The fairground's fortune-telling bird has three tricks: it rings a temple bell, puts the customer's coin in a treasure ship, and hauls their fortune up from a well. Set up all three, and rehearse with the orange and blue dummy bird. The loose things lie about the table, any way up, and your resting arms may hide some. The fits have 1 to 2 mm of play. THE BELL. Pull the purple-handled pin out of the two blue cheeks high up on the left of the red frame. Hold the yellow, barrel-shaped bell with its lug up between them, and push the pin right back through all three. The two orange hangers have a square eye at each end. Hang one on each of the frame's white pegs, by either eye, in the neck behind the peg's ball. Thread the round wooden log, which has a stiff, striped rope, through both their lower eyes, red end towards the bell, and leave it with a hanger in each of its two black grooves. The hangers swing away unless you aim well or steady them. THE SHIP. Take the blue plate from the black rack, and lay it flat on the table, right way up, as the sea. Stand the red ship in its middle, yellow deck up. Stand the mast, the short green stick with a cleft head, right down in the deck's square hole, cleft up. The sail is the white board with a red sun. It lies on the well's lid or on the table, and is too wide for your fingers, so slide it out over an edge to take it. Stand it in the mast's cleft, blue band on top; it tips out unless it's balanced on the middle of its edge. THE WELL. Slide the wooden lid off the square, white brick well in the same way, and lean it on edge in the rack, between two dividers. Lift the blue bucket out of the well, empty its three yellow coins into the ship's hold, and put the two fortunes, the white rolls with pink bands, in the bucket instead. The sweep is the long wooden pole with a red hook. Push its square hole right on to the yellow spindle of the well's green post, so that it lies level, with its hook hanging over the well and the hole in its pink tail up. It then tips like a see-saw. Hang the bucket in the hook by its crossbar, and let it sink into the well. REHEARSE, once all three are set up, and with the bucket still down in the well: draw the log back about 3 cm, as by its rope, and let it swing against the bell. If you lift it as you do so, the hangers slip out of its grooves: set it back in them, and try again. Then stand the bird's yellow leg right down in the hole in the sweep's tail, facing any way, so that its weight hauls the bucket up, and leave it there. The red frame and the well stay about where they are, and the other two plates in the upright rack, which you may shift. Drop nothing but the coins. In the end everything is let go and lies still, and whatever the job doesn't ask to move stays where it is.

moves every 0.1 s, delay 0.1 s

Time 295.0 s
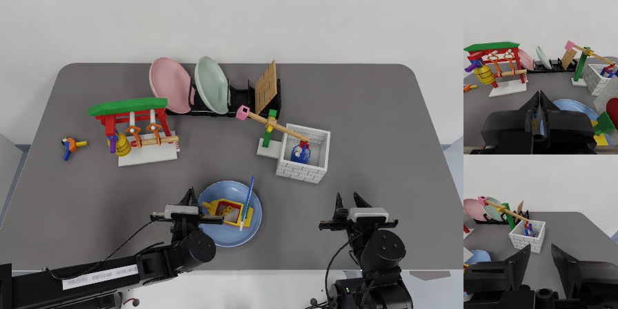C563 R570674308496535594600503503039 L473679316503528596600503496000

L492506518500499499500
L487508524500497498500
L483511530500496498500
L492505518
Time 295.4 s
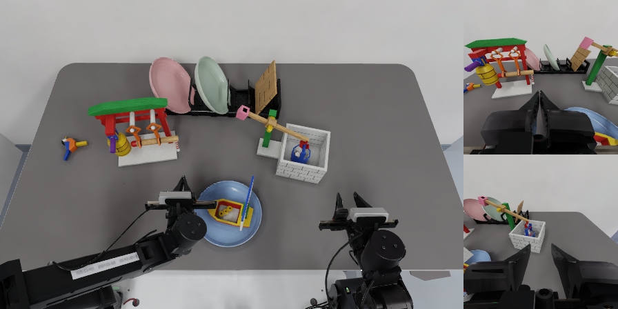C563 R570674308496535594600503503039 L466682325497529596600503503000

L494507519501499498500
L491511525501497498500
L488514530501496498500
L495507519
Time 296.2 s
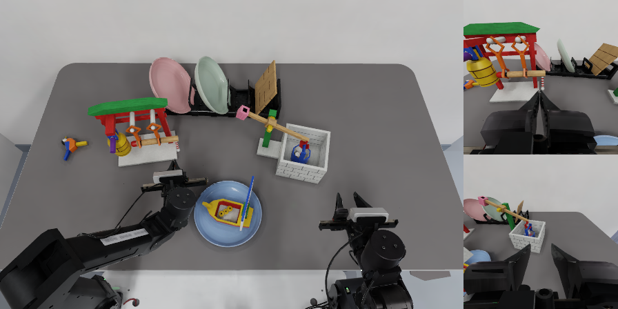C563 R570674308496535594600503503039 L458691340487529595599502513000

L500503512502500498500
L501502510
L501502508
L501503507501501499500
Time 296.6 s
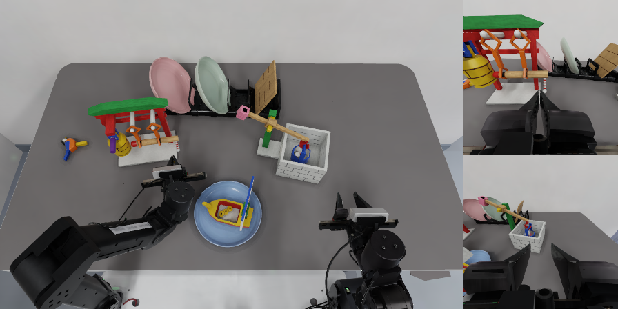C563 R570674308496535594600503503039 L457693344485528595599501515000

L501503507
L501503507501500499500
L501502507
L501500505
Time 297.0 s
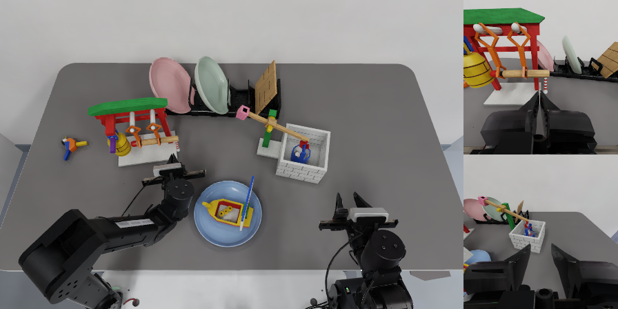C563 R570674308496535594600503503039 L456695346484527595599501516000

L501499503
L503499501
L503499501
L503499501
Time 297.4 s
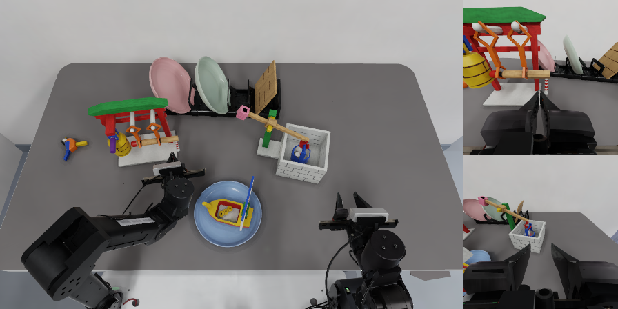C563 R570674308496535594600503503039 L456695347484527595599500517000

L502499501
hold
hold
hold
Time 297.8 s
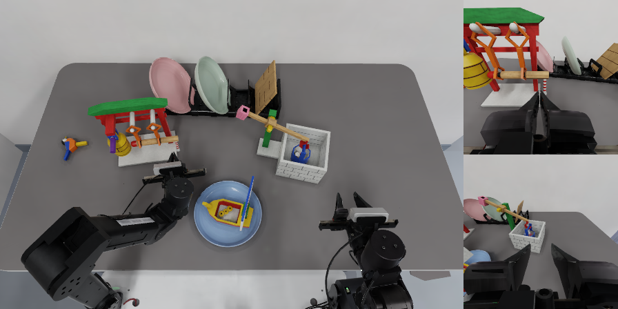C563 R570674308496535594600503503039 L456695347485527595599500515000

L499502505
L499503510
L498504516
L498504520
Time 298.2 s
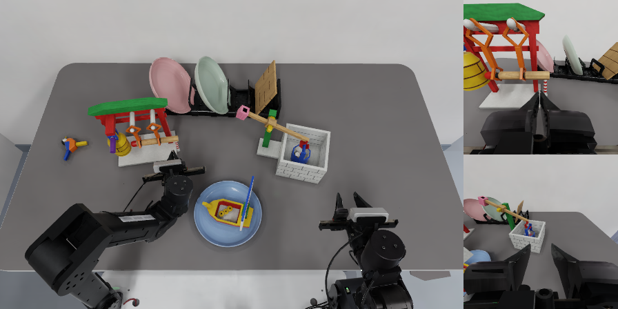C563 R570674308496535594600503503039 L456696350485527595599500516000

L498504519
L499504517
L500503513
L500502510
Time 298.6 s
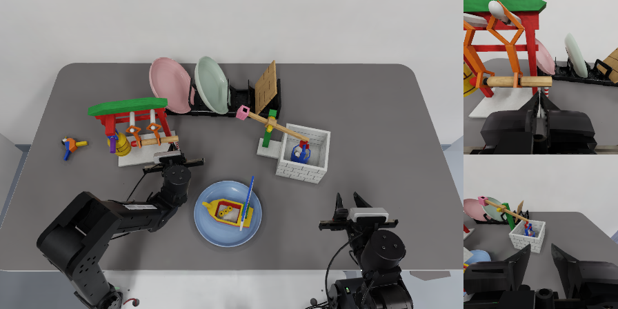C563 R570674308496535594600503503039 L455698357485527595599500516000

L503501506
L505500504
L508499502
L510500501
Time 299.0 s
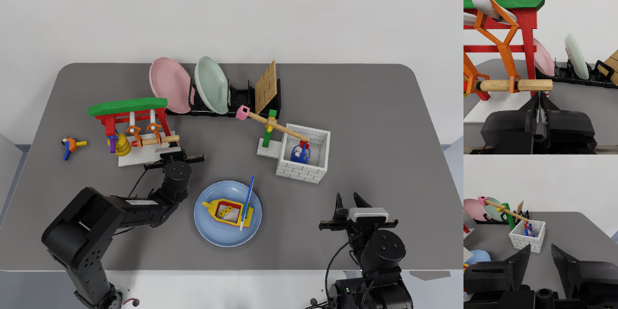C563 R570674308496535594600503503039 L455698360485526595599499515000

L511501500
L509501500
L506501500
L505502500
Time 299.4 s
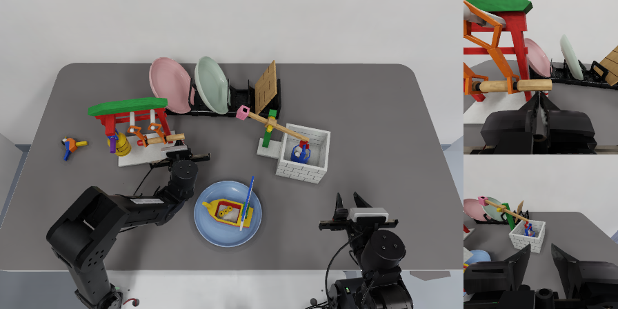C563 R570674308496535594600503503039 L459697360486526595599500515000

L506501500
L507501500
L506501500
L505502500
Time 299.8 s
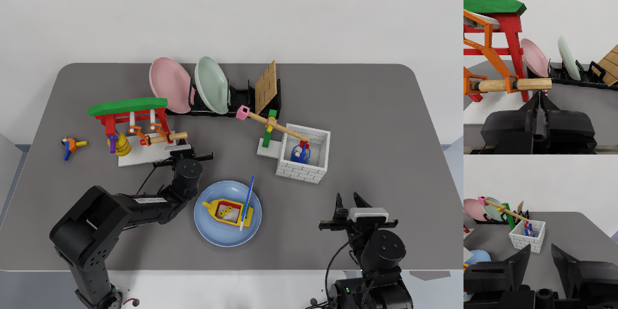C563 R570674308496535594600503503039 L462697361485526595599500515000

L503502500
L501502499
hold
hold
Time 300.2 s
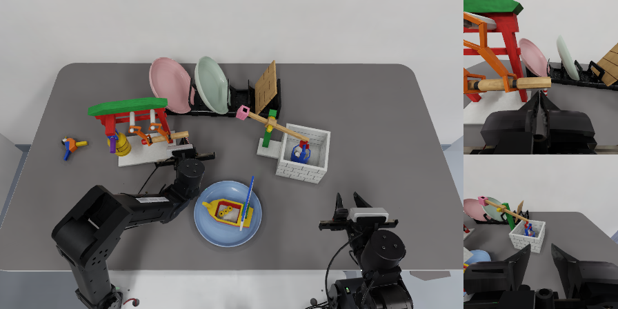C563 R570674308496535594600503503039 L463697361485527595599500515000

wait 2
L508501490
L514501483
L515501481
L507500489
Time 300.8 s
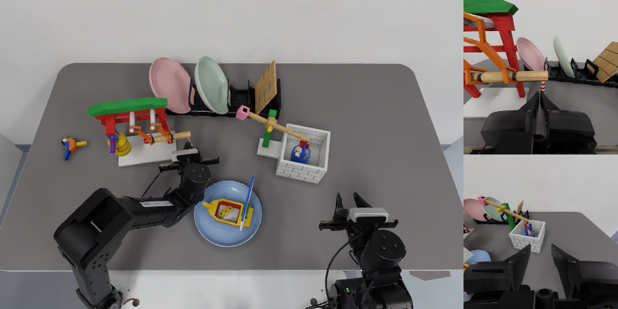C563 R570674308496535594600503503039 L467698357486527595599500515000

L504499492
L504499491
L505499490
L504500492
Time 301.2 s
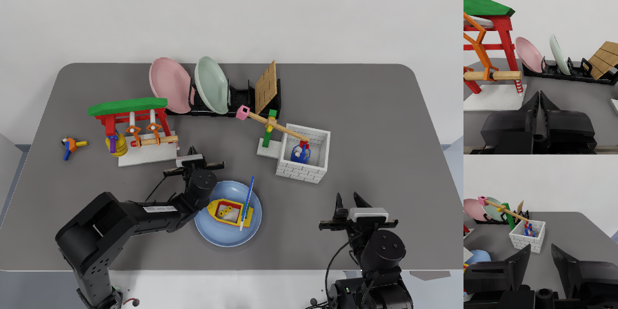C563 R570674308496535594600503503039 L470698353486527595599500515000

L503500493
L503499494
L503499494
L503499494
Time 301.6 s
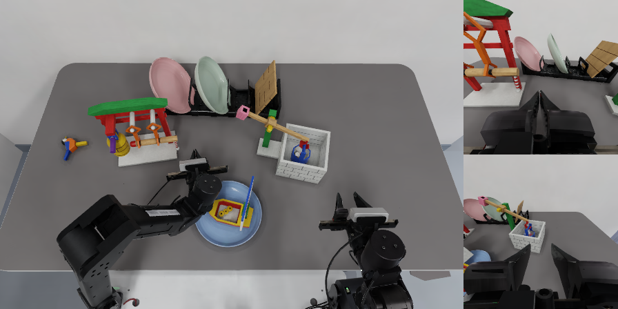C563 R570674308496535594600503503039 L472698351486527595599500515000

L501499496
L500499498
L498498500
L499498500
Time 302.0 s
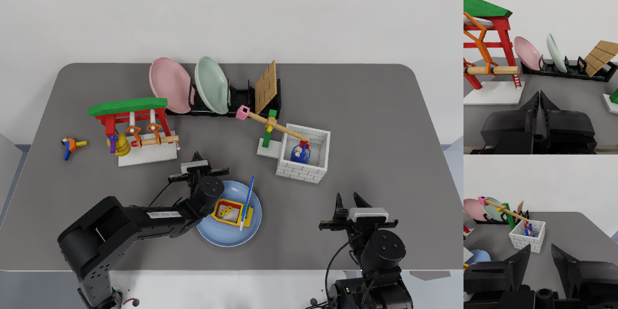C563 R570674308496535594600503503039 L473698349486527595599500515000

hold
hold
hold
hold
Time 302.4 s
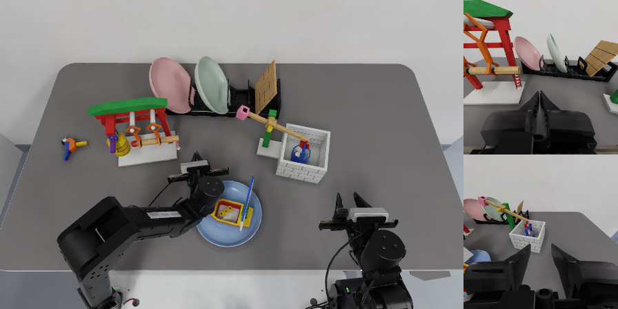C563 R570674308496535594600503503039 L473698349485527595599500515000

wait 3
L494492499499500502540
L488484498499499505540
L478474497498499509540
L470469495496499513540
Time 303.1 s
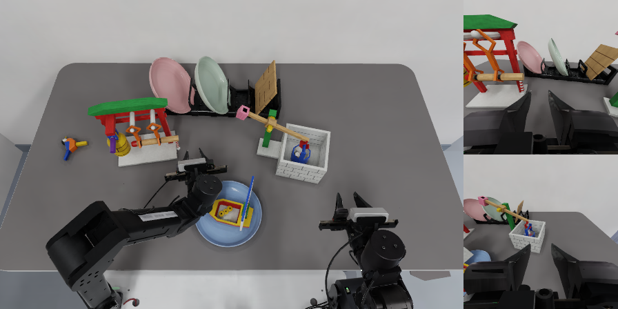C563 R570674308496535594600503503039 L470692349484527595599503516038

L463463492495498516528
L460463490494499518512
L456465488493499519500
L455466487492499519500
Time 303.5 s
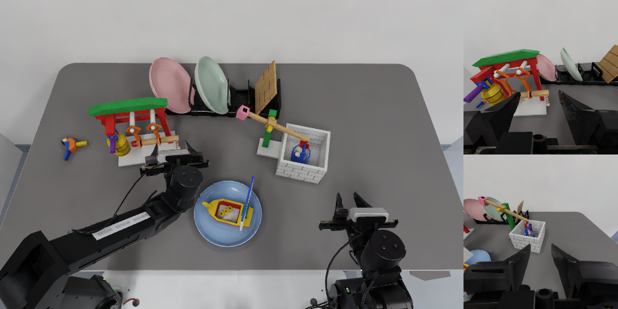C563 R570674308496535594600503503039 L456675346476527593596520519071

L455466489491499520500
L456465492490499520500
L455467498487499521500
L454470503485500521500
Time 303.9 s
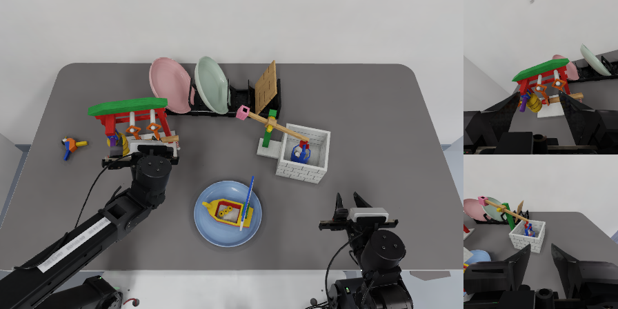C563 R570674308496535594600503503039 L438660342466530589588543519071

L452477509482500520500
L451482513481499519500
L449492511479499517500
L447500508477499516500
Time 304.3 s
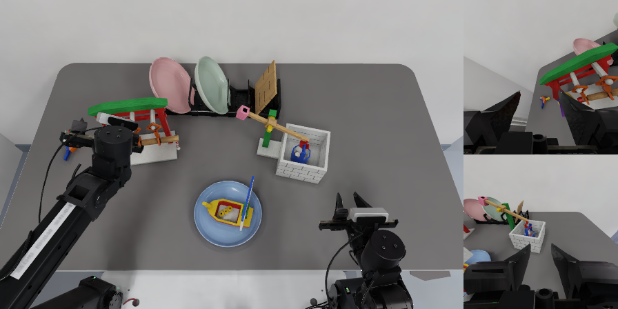C563 R570674308496535594600503503039 L418649346453539580574566512071

L446508499475500514500
L447512491475500511500
L450516480473501509500
L454518474472502508500
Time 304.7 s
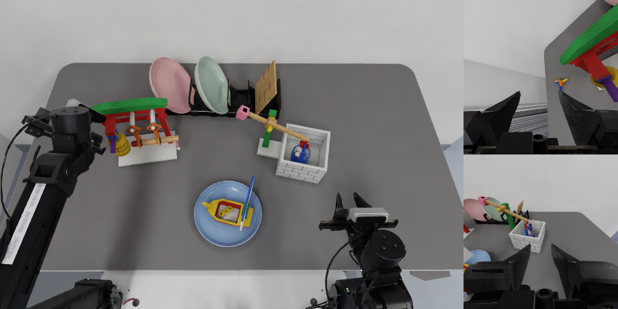C563 R570674308496535594600503503039 L396652344443553562563577492071

L460519468470504505500
L465519467469505503500
L472518472469508500500
L477519477468510498500
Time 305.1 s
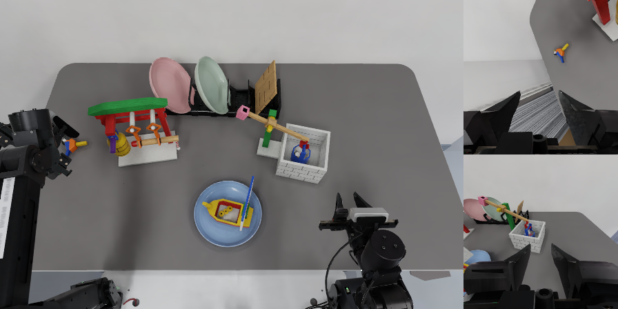C563 R570674308496535594600503503039 L379658332440570540558572462071

L483519492469513495500
L487520504470515493500
L491524521474517491500
L493527530476517491500
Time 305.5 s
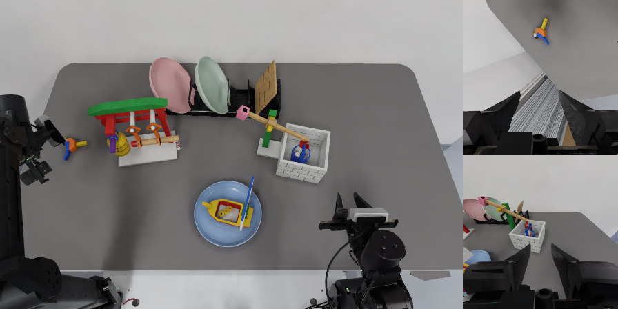C563 R570674308496535594600503503039 L371665332448584518554548430071

L496533538480517490500
L499538541482516490500
L502542541485515491500
L505546539486514491500
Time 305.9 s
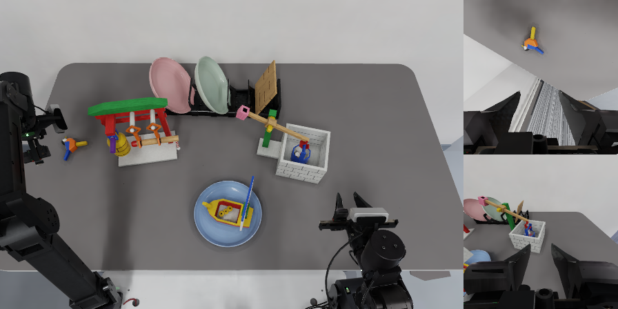C563 R570674308496535594600503503039 L367677347459591505542524413071

L508549535488513491500
L510552532489512491500
L511551526490511492500
L511549521491510492500
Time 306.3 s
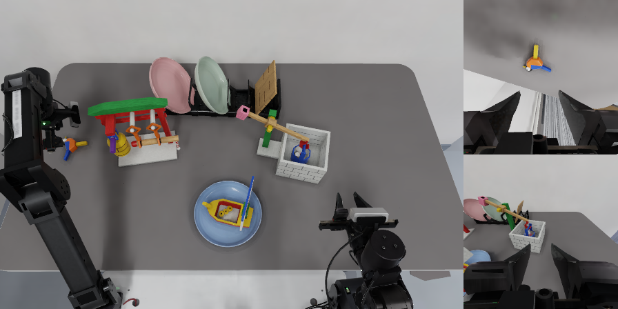C563 R570674308496535594600503503039 L368696362467594498530509405071

L511539514493508493500
L510531509494507494500
L507517503496504496500
L505510498497502497500
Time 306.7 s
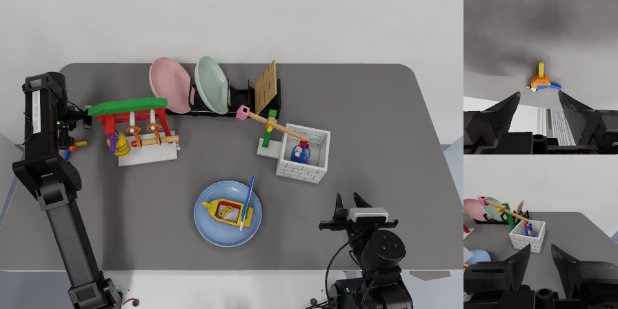C563 R570674308496535594600503503039 L370709369472596495521501402071

L505505497498501497500
L505504498498501497500
L504504498498501497500
L505506497498501497500
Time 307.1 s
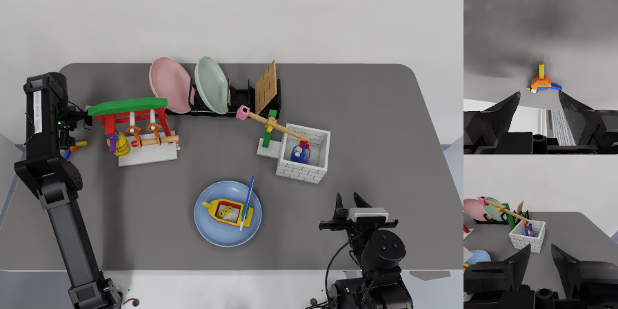C563 R570674308496535594600503503039 L370709369472596494521500402071

L504506497498501498500
L502501500
hold
hold
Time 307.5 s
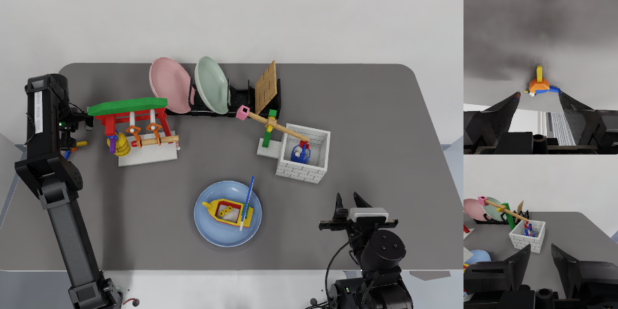C563 R570674308496535594600503503039 L371710368474596493520499402071

L501502499
L500502499
L499506499
L498509499
L497510501500500499500
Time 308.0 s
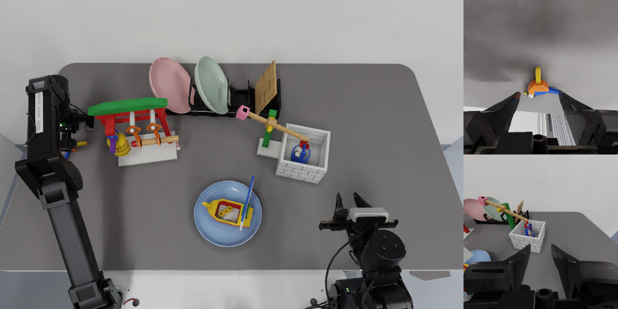C563 R570674308496535594600503503039 L371712368474596492520497402071

L495508503
L495509501
L496509500
L496506502
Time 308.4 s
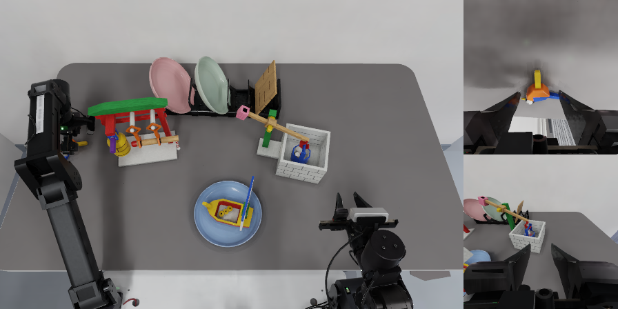C563 R570674308496535594600503503039 L370717367475597491520496402071

L496504503
L496505501
L497505501
L496503502
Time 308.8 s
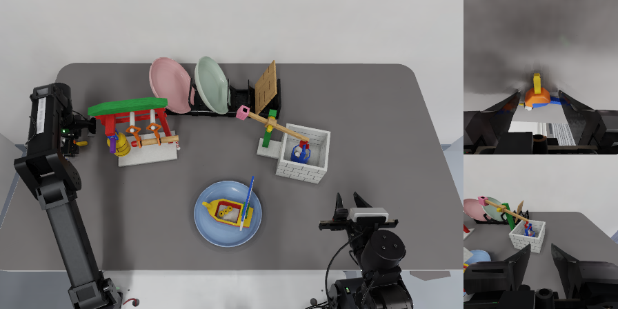C563 R570674308496535594600503503039 L370720367476597491520496402071

L496501502
L497500502
L498500501501499500460
L498500500500499500460
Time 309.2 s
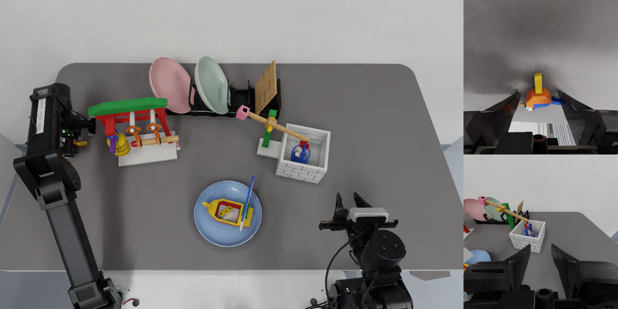C563 R570674308496535594600503503039 L369720368475597492520497402064

L498500500500500500460
L498500500500500500460
L498500500500500500460
L498500500500499500460
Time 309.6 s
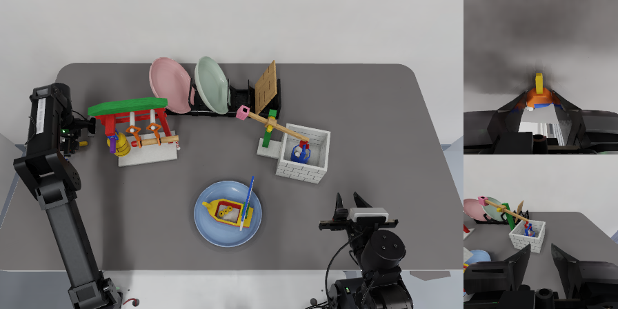C563 R570674308496535594600503503039 L369720368476597492520497402046

hold
hold
hold
hold
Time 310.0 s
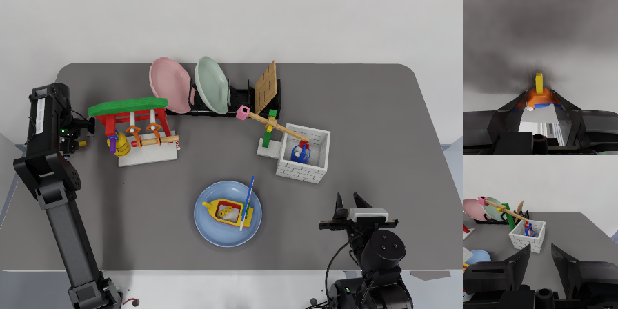C563 R570674308496535594600503503039 L369720368476597492520497402046

L500494499
L499489497
L498476494502497501490
L497465492504495502490
L495451488508489502490
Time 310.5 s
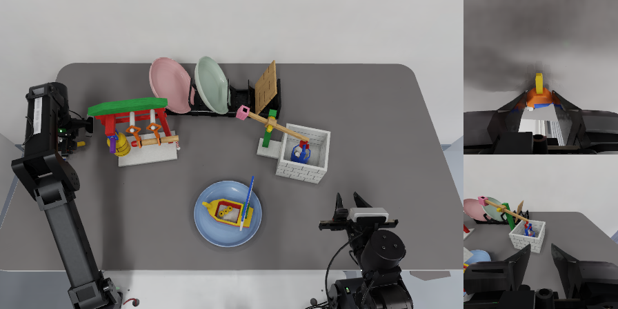C563 R570674308496535594600503503039 L368716366476597491522497403046

L495447484510484502490
L495444478513479502490
L496443475515476502490
L498444474517474502490
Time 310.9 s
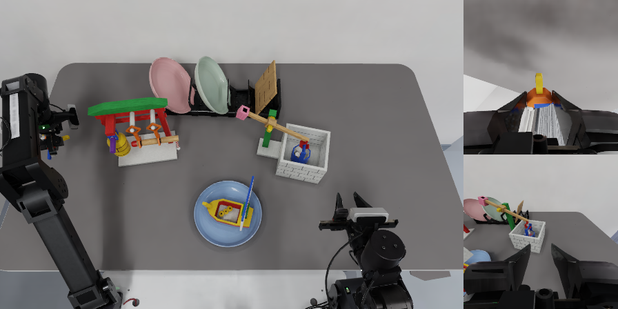C563 R570674308496535594600503503039 L366696358474596498542509410046

L499446472518473502490
L503450470519473501490
L505452469520473500490
L507456470521473499490
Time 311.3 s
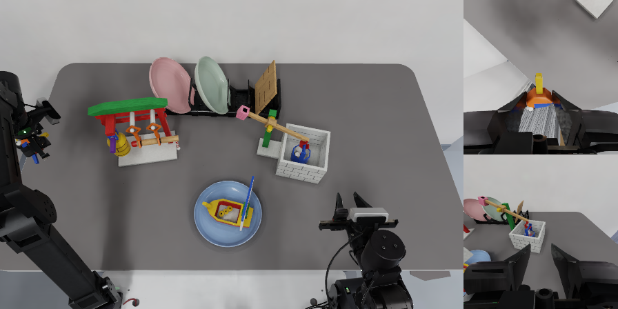C563 R570674308496535594600503503039 L366676345470595508569527433046

L508459471521473499490
L511464473522474498490
L513467475523474498490
L514469479525475497490
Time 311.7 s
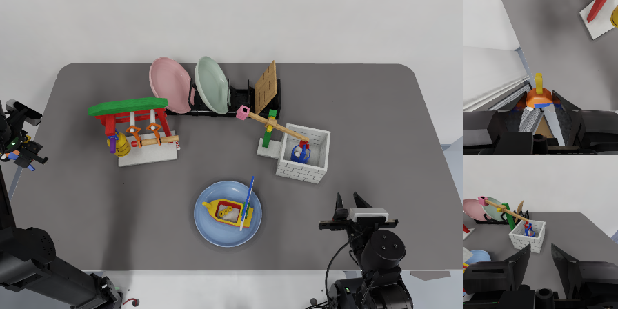C563 R570674308496535594600503503039 L370662332467592519587538467046

L514471483526475496490
L515473488527477494490
L516475491528478494490
L518475498529480492490
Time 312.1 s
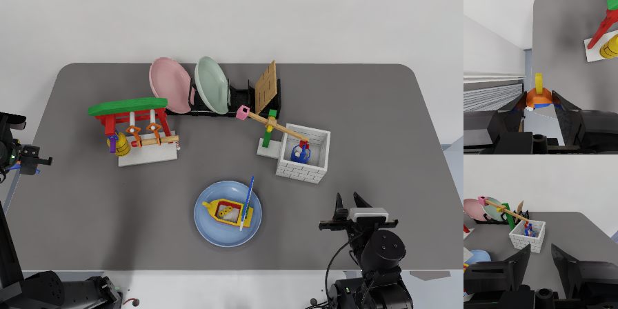C563 R570674308496535594600503503039 L376654323464587534593536506046

L519474503529481491490
L521474509530483489490
L523473511530485487490
L526471517530487484490
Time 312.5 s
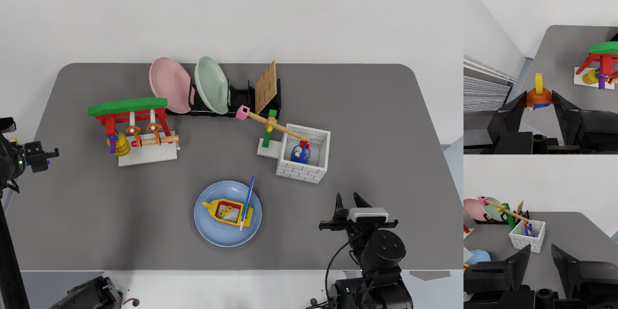C563 R570674308496535594600503503039 L384647322464577552591518537046

L528469520530489483490
L532469523529492480490
L535468524528493478490
L540467524526495476490
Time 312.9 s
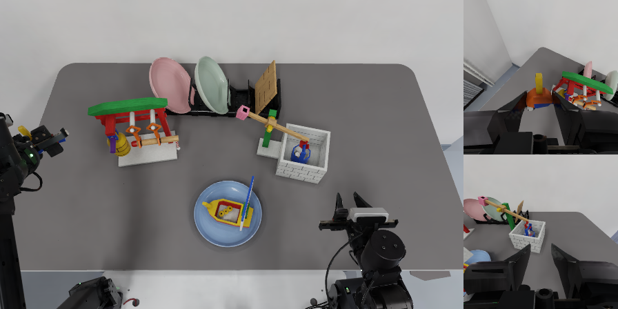C563 R570674308496535594600503503039 L396640328473565571586483548046

L543468524525497475490
L546471520522498473490
L549472517519498471490
L550479511515498469490
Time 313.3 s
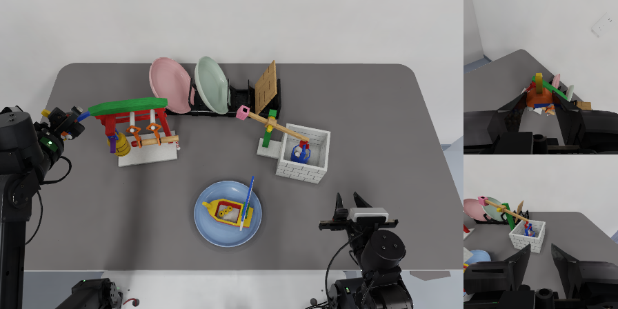C563 R570674308496535594600503503039 L413634336490552585573445542046

L549485507512497468490
L544495502509494468490
L540499500507491467490
L535503503506489467490
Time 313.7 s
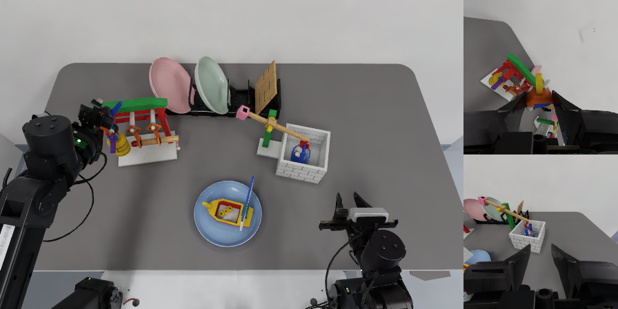C563 R570674308496535594600503503039 L433637338507546589544419538046

L532503507507487467490
L534499517509487467490
L536493524511488467490
L541486530513490467490
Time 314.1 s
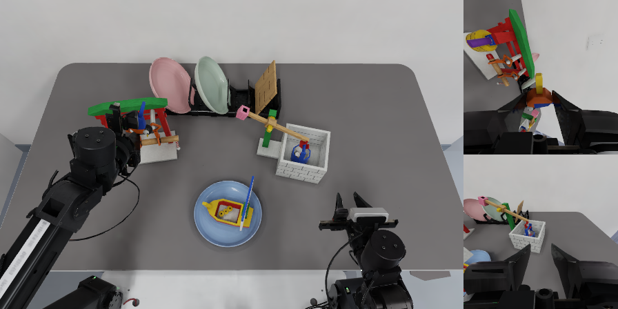C563 R570674308496535594600503503039 L448644342512540591506408540046

L545481533514492467490
L549477532515495467490
L550476530515497468490
L552476526515499468490
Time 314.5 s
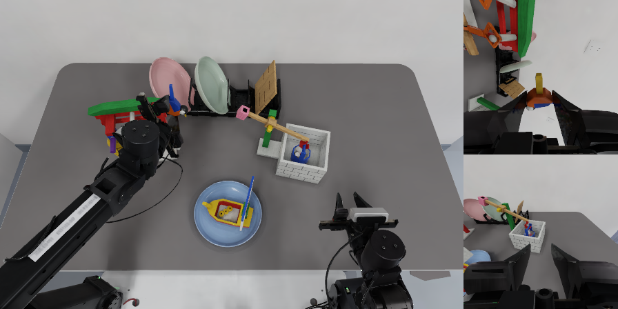C563 R570674308496535594600503503039 L467646355517525595469409529046

L553475523515501468490
L555478517514503467490
L556480512513503467490
L556484506512505466490
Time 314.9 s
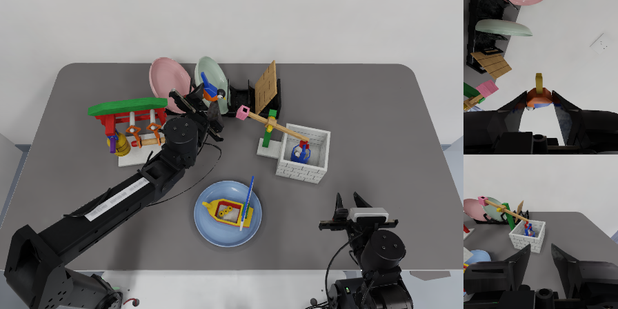C563 R570674308496535594600503503039 L490646365525506597440423520046

L555488502512506465490
L546493498511506468490
L538496494510506471490
L523496494508504477490
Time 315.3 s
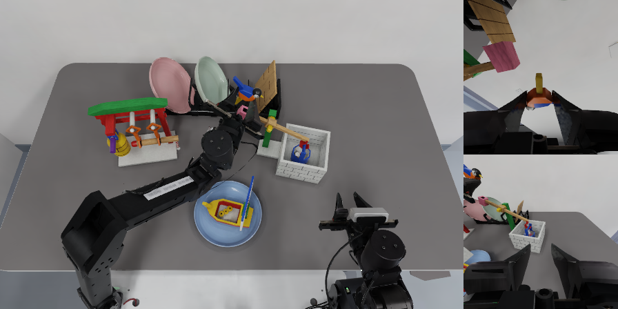C563 R570674308496535594600503503039 L512651367531487594418446519046

L512497494507503482490
L501494496505501488490
L496493498504500493490
L495490498504500495490
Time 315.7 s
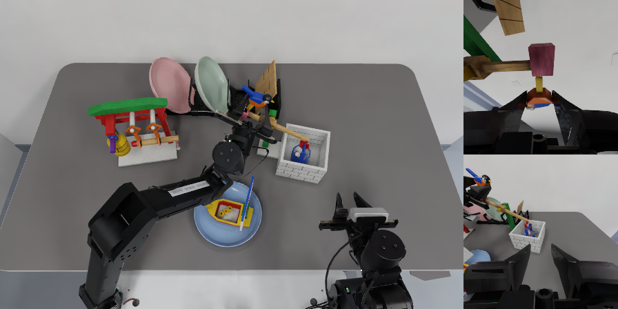C563 R570674308496535594600503503039 L518655366531478592411459520046

L497491498503500496490
L498490497503500497490
L498489497503500497490
L498489497503500497490
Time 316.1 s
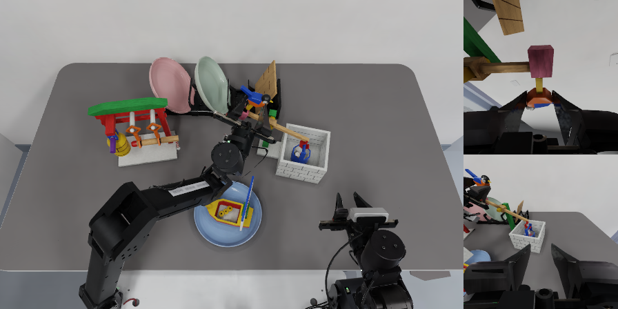C563 R570674308496535594600503503039 L517655366531477592411460520046

L498489497503500497490
L499491498502500498490
L499494498
L499495499
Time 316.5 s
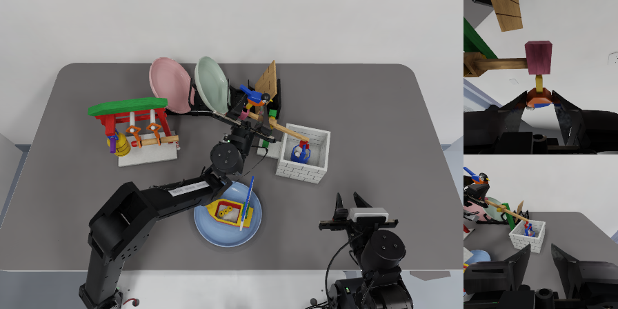C563 R570674308496535594600503503039 L517654366530475592410461519046

L499497499
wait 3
L500501500
L499502500
L499503500
